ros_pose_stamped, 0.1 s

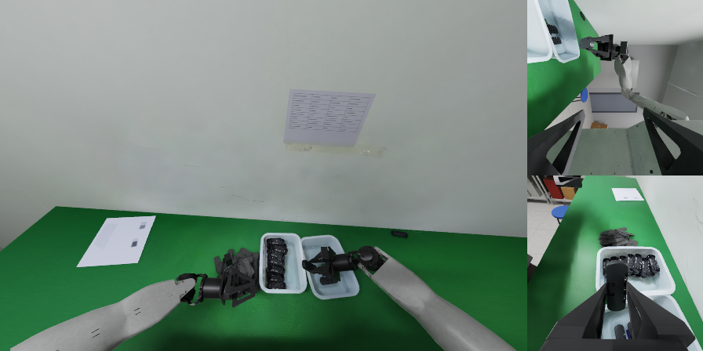R 457 -145 224, 12 80 -59, 99 -10 7, 30. L 351 88 311, 0 -100 0, 1 0 100, 90. Base. Camera 155 60 949, 76 -1 -65, 0 -100 2
right_pose: {position: {x: 0.4569, y: -0.1447, z: 0.2240}, orientation: {x: -0.651, y: -0.609, z: -0.357, w: 0.279}}
right_gripper: {position: 0.0303}
left_pose: {position: {x: 0.3511, y: 0.0880, z: 0.3109}, orientation: {x: 0.708, y: 0.002, z: -0.005, w: 0.706}}
left_gripper: {position: 0.0898}
base: {forward: 0.0000, left: 0.0000, turn_left: 0.000}

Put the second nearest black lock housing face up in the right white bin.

right_pose: {position: {x: 0.4716, y: -0.1608, z: 0.2073}, orientation: {x: -0.659, y: -0.638, z: -0.314, w: 0.247}}
right_gripper: {position: 0.0229}
left_pose: {position: {x: 0.3515, y: 0.0877, z: 0.3114}, orientation: {x: 0.706, y: 0.004, z: -0.003, w: 0.708}}
left_gripper: {position: 0.0900}
base: {forward: 0.0000, left: 0.0000, turn_left: 0.001}
